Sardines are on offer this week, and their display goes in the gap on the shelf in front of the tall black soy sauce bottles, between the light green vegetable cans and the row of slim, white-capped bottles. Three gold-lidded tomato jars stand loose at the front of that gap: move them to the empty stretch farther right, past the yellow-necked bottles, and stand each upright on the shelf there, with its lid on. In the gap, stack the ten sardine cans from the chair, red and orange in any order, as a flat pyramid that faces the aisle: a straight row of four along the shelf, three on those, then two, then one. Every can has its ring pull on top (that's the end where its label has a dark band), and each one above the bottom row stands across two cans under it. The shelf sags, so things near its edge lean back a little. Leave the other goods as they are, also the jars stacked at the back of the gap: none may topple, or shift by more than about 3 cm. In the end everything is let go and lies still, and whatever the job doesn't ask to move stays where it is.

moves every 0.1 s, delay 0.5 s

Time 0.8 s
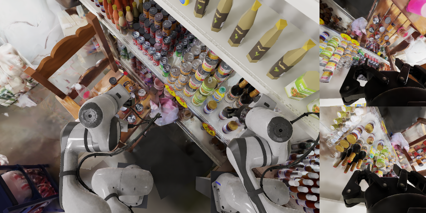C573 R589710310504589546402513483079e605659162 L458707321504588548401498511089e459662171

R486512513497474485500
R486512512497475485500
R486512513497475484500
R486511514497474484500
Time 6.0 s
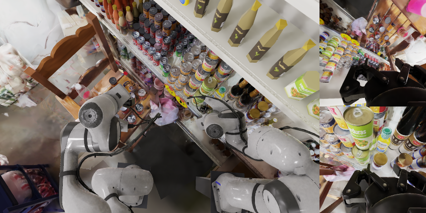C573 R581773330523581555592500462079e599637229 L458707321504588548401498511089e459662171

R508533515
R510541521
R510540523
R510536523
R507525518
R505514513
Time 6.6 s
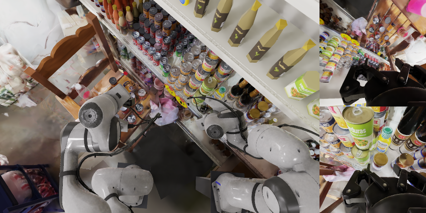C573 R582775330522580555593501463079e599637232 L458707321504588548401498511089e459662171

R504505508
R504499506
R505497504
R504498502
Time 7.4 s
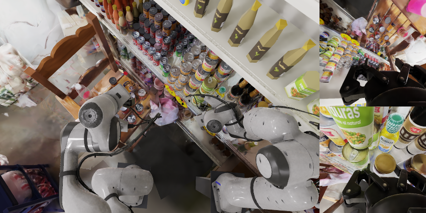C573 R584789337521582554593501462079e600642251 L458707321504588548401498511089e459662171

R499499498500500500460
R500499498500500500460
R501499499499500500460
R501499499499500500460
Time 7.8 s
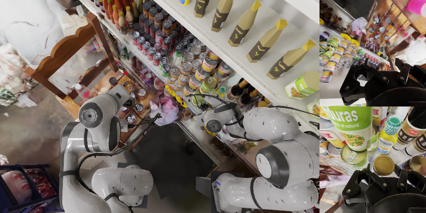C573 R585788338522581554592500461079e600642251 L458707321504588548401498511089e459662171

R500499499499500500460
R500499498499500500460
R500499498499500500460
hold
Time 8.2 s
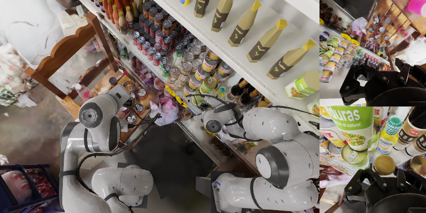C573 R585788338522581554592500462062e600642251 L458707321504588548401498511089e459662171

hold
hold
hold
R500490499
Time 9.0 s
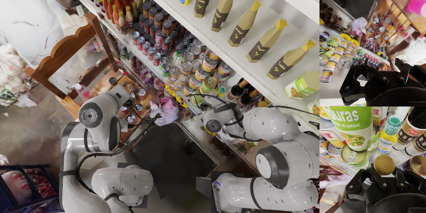C573 R585788338523581554592500461058e600642250 L458707321504588548401498511089e459662171

R501471501503499500490
R502484499
R502493499
R501496501
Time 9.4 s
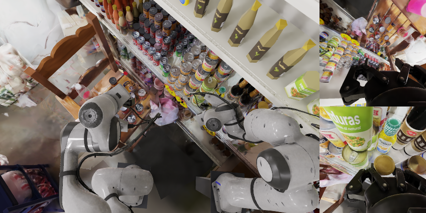C573 R585785337523582552592499461058e600641247 L458707321504588548401498511089e459662171

R500496503
R500496504
R500496503
R500497503
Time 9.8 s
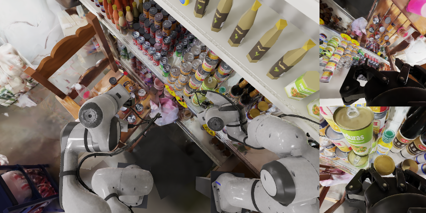C573 R585778337523581553592499461058e600639240 L458707321504588548401498511089e459662171

R500498503
R500499502
hold
hold
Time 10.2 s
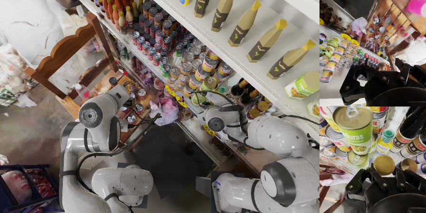C573 R585777337523581554592499461058e600639239 L458707321504588548401498511089e459662171

hold
hold
R502499496500504501490
R502498491500509502490
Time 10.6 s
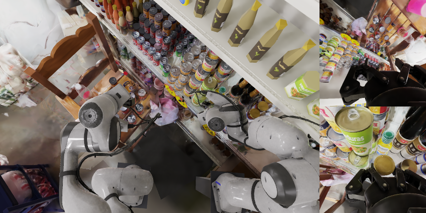C573 R585777337523581554592500461058e600638238 L458707321504588548401498511089e459662171

R504496483500516503490
R505494475500520503490
R507492468500523501490
R509490465500524500490
R509489463500525499490
R510489463500525499490
R510489462500525499490
R511490462500525500490
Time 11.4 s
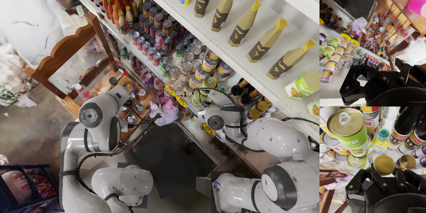C573 R586776335525583549586505448058e600638236 L458707321504588548401498511089e459662171

R511490462500526500490
R511490462500526500490
R510490462500527500490
R509491461501527500490
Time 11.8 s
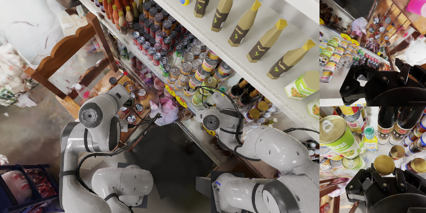C573 R587774327533585541570507429058e599637228 L458707321504588548401498511089e459662171

R509491461500527500490
R509491460500527500490
R509491460500528500490
R508491460500528500490
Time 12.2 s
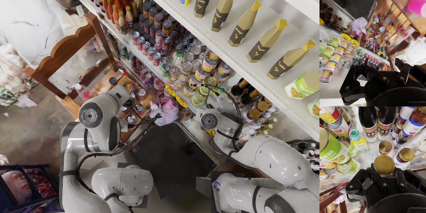C573 R589771318540587530548508413058e599636219 L458707321504588548401498511089e459662171

R508491460499528500490
R508491460499527500490
R508491460499527500490
R507491459499527500490
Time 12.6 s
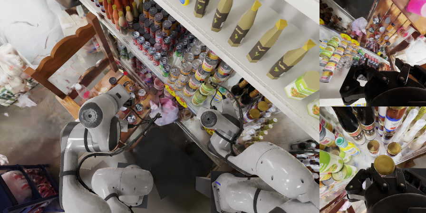C573 R591769311542588521528509404058e599636214 L458707321504588548401498511089e459662171

R509491458498528499490
R511490456498528498490
R517491454496527495490
R522491452494526493490
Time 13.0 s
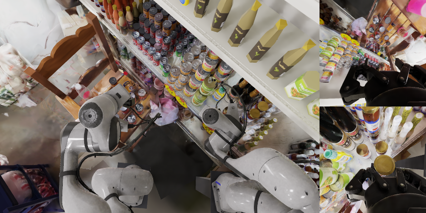C573 R592767303543590510503510401058e600637208 L458707321504588548401498511089e459662171

R528492451492525490490
R532492451491525488490
R535492451490525486490
R535492452489524486490
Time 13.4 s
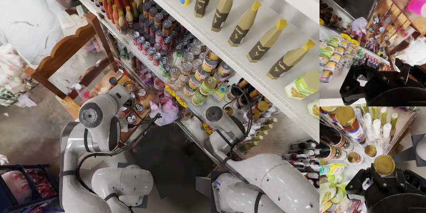C573 R595765295542591498478509403058e601638203 L458707321504588548401498511089e459662171

R535492452489524486490
R534492452488524486490
R534491452488524485490
R533491452488524485490
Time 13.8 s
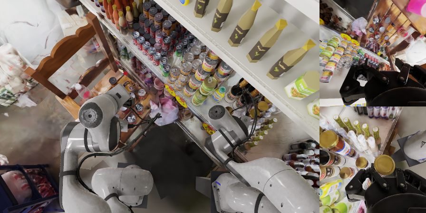C573 R603763283547586481455505411058e601639199 L458707321504588548401498511089e459662171

R533491452487524484490
R534491453487524484490e501495524
R537491454487523485490
R540492456487522485490
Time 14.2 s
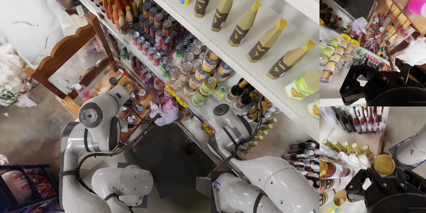C573 R612761273550580466440504420058e600639200 L458707321504588548401498511089e459662171

R533492464489517487490
R536496468492514491490
R539499470494512494490
R540500472495510496490
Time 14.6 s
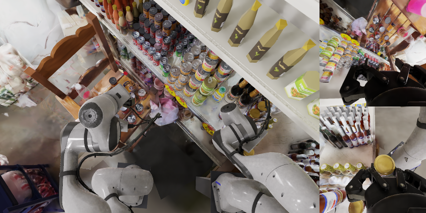C573 R621760262548571449424504435058e599638202 L458707321504588548401498511089e459662171

R542505473497509500490
R544509476499507503490
R541509478500505504490
R541510478500505505490
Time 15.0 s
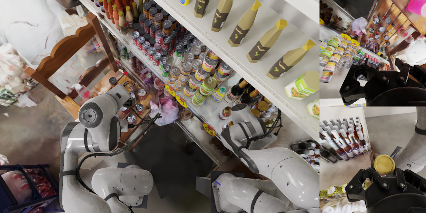C573 R632761253542565436414505449058e600637206 L458707321504588548401498511089e459662171

R542511478501504506490
R538510479500504505490
R540511478500504506490
R540513478500504507490
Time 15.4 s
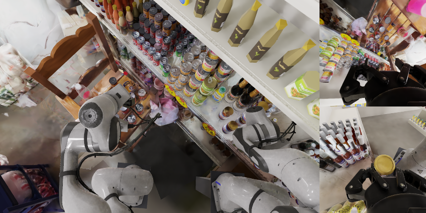C573 R642763248535567434410503456058e601637206 L458707321504588548401498511089e459662171

R538513480499504506490
R534519482498504505490
R530524485497503504490
R523522488496502503490
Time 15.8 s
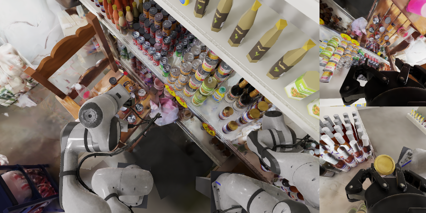C573 R654767245527572436408499460058e602637206 L458707321504588548401498511089e459662171

R516523489494501502490
R511521491493500501490
R508520492493500500490
R507516492494500499490
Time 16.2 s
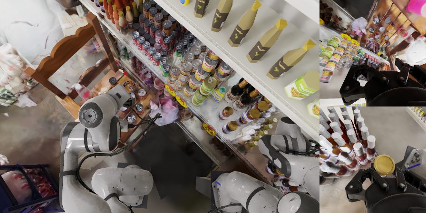C573 R664772241519578440407495464058e604637208 L458707321504588548401498511089e459662171

R506514492494501498490
R506511491494501497490
R506510491495501497490
R506510491495502497490
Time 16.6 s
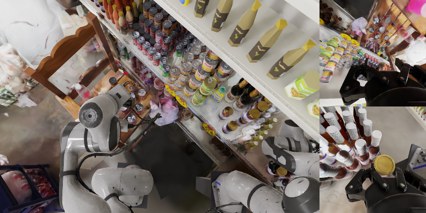C573 R667779240516579440407492464058e609636217 L458707321504588548401498511089e459662171

R505510491495502497490
R505510490495502497490
R505507490495502497490
R505505490495502497490
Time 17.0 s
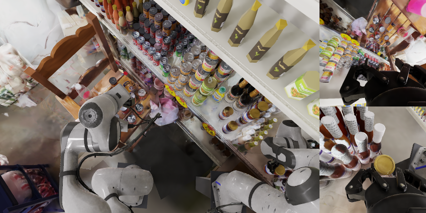C573 R667783240516578440407491464058e612637222 L458707321504588548401498511089e459662171

R505502490495502497490
R505501491495501497490
R505500491495501497490
R504500491495501497490
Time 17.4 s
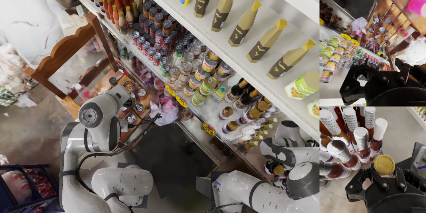C573 R667786240515579440407490464058e614637225 L458707321504588548401498511089e459662171

R503500491495501497490
R502499493496501498490
R501498495497501499490
R500498496
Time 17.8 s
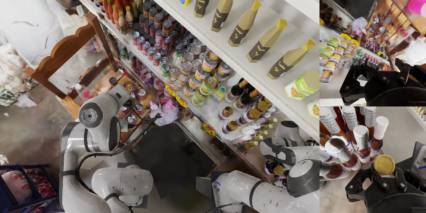C573 R668787240515578440407490464058e615637226 L458707321504588548401498511089e459662171

R500498498
R499498499
R500498500
R499498501
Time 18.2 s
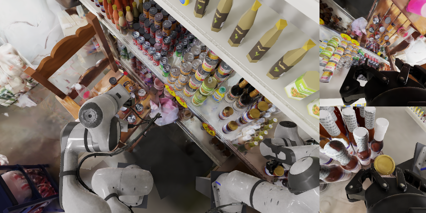C573 R669787238517576438407492465058e616638228 L458707321504588548401498511089e459662171

R499498501
R499499501
R499499501
R499499501
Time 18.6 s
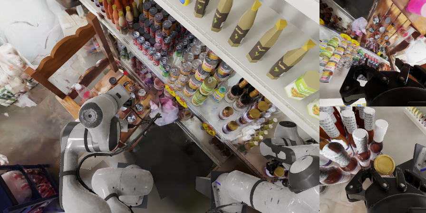C573 R669787237516575436407491465058e616638229 L458707321504588548401498511089e459662171

R499499501
hold
R499499501500500500520
R499499501500500500520
R499499501500500500520
R499500501500500500513
R498501501
R497502500
R497502500
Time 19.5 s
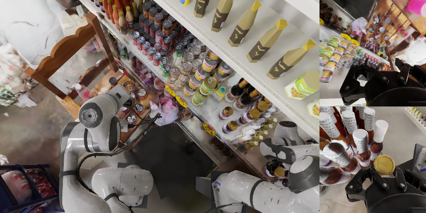C573 R669787237517575436407491466065e616638228 L458707321504588548401498511089e459662171

R497502499
R497502499
R497502499
R498502499
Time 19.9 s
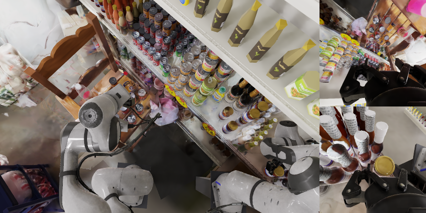C573 R669786238517575436407492465078e616637228 L458707321504588548401498511089e459662171

R498502500
R498495503
R497488507
R497474513
R497462519
R497453524
R495449525502498501500
R484456522501495500500
R473464519501492499500
R470475514500491498500
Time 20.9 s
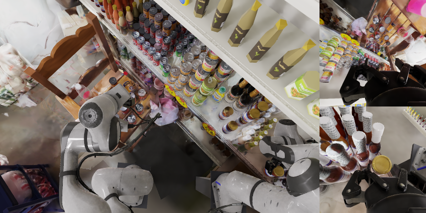C573 R667783239516574435406491467078e614637226 L458707321504588548401498511089e459662171

R464484510499490497500
R460490506499490496500
R459493505499491495500
R457493505499490495500
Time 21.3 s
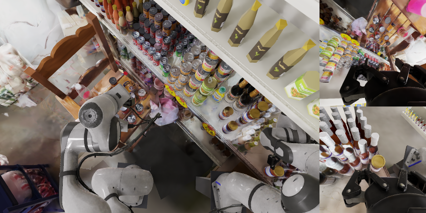C573 R663770247519573435407492465078e608636217 L458707321504588548401498511089e459662171

R456493506499490494500
R459493506499490494500
R458493508500490494500
R458493509500491495500
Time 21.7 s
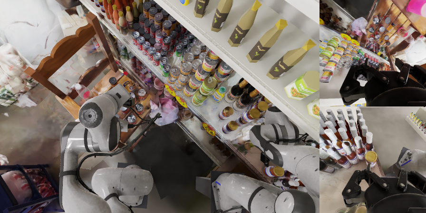C573 R651766250527571435411493455078e603637211 L458707321504588548401498511089e459662171

R460493510500491495500
R461494515501492497500
R461494521502492498500
R463494525503493500500
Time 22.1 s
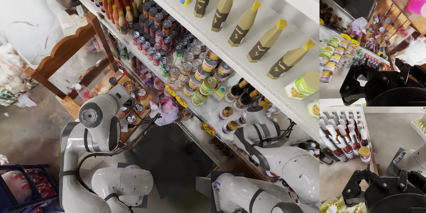C573 R639765251536568436415496447078e601637208 L458707321504588548401498511089e459662171

R465495532504494502500
R466497537505495504500
R468499539506497505500
R468501542506497506500
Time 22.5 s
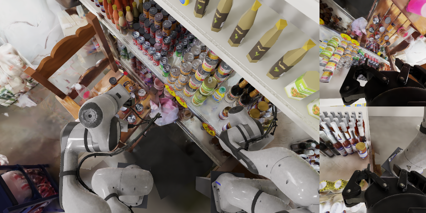C573 R625764254545566441422498438078e600637207 L458707321504588548401498511089e459662171

R467504545507497507500
R468505545508496507500
R467506547508496508500
R466506547508496508500
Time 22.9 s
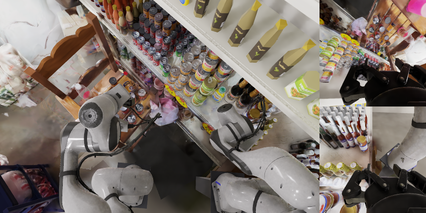C573 R616762261547570446426499433078e600637208 L458707321504588548401498511089e459662171

R467506546508496508500
R467506547508496509500
R467506548508495509500
R468506546507495509500
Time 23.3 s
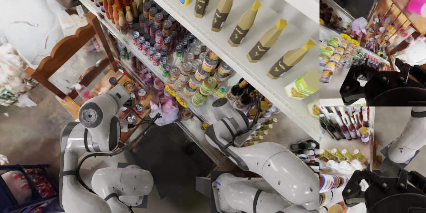C573 R606762272545577454429499430078e600637212 L458707321504588548401498511089e459662171

R469506548507494509500
R470507550506492509500
R472508550506492509500
R483511553504487507500
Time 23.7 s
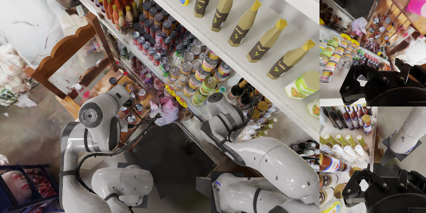C573 R597762283541583462431500427078e599636216 L458707321504588548401498511089e459662171

R495513556503482505500
R502513549502483503500
R515515548500481500500
R526517548499478499500
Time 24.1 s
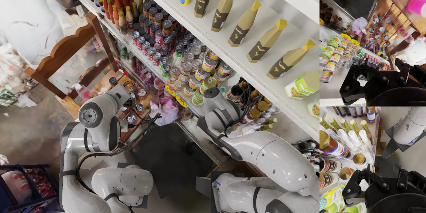C573 R589763293537588469435501424078e598636220 L458707321504588548401498511089e459662171

R525514541499482499500
R526515540499482499500
R525514539499481498500
R524513538500481498500
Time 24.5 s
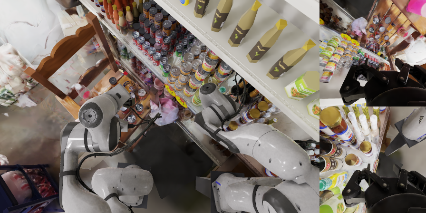C573 R586765304537590477446501416078e597637227 L458707321504588548401498511089e459662171

R518511531500486499500
R516510528500488500500
R515509527500488500500
R516509527500489500500
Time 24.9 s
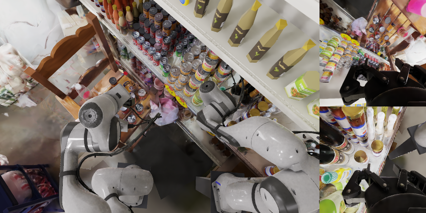C573 R592768312543588482461501408078e597638233 L458707321504588548401498511089e459662171

R515509525500490500500
R514509524500491501500
R512508523500491501500
R512508522500491501500
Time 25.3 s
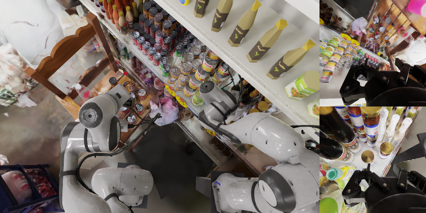C573 R597770318548587488474501403078e597638237 L458707321504588548401498511089e459662171

R512508522500491500500
R511507520500492501500
R509507518500494501500
R507506516501495501500
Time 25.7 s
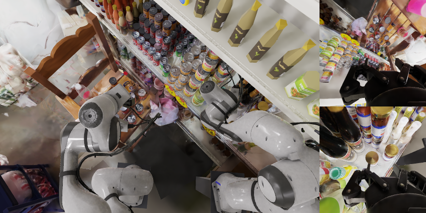C573 R599771321549586490480500402078e598639239 L458707321504588548401498511089e459662171

R506505515501496501500
R506505515501496501500
R505505514501497502500
R505505512
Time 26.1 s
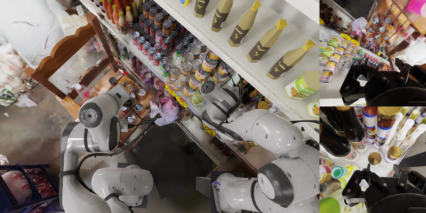C573 R601772323550586492485500401078e598639240 L458707321504588548401498511089e459662171

R504504508
R502502504
hold
hold
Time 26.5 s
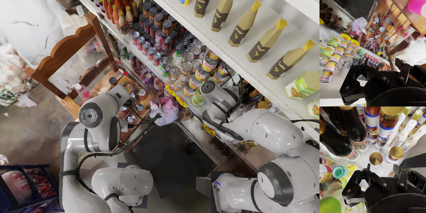C573 R601772324550586493486500401078e598639241 L458707321504588548401498511089e459662171

R499499499
R499499499
R499499499
R499499499
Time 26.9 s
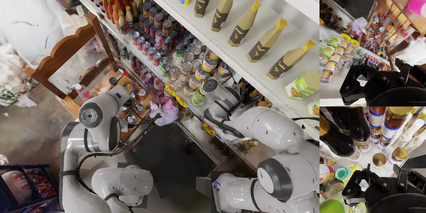C573 R603773327549587494488500401078e598640243 L458707321504588548401498511089e459662171

R499499499
R499499499
R499499499
R499499499
R503511498
R508522498
R514535497
R519545495
R521544495
R520540496
R513527497
R508515498
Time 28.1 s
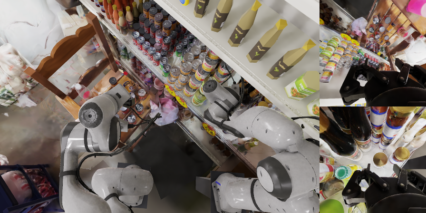C573 R603775327549587495490500401078e599640245 L458707321504588548401498511089e459662171

R504507499
R502503500
R502502500
R503502500
